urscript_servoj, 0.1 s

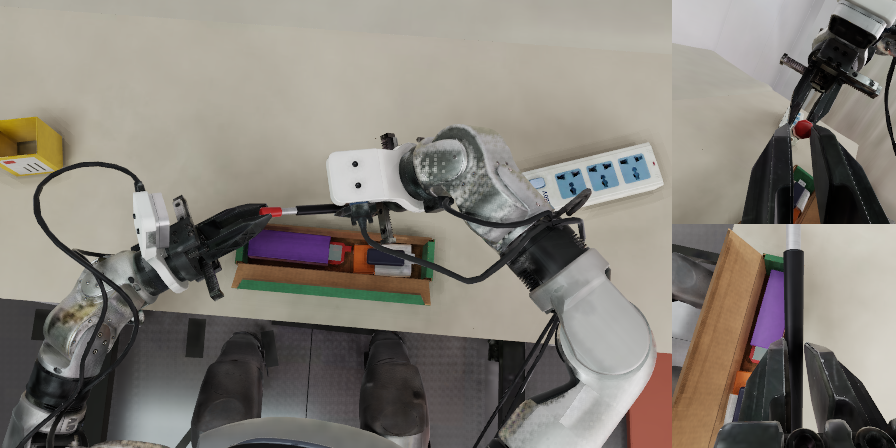R joints -96 -48 86 14 57 12 63, 290 1 142, -17 62 -76, 96 29 2, 9. L joints 4 44 7 -28 -73 27 -33, 261 87 173, 56 -82 11, -77 -47 44, 10. Camera 132 -12 852, 19 3 -98, 14 -99 0
servoj([-1.6785, -0.8453, 1.5068, 0.2514, 1.0027, 0.2133, 1.1062]) # right
rq_move(226) # right
servoj([0.0704, 0.7670, 0.1196, -0.4827, -1.2700, 0.4724, -0.5673]) # left
rq_move(225) # left

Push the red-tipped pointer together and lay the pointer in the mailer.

rq_move(255) # right
servoj([0.0432, 0.7342, 0.0642, -0.4885, -1.2271, 0.4622, -0.5362]) # left
rq_move(255) # left
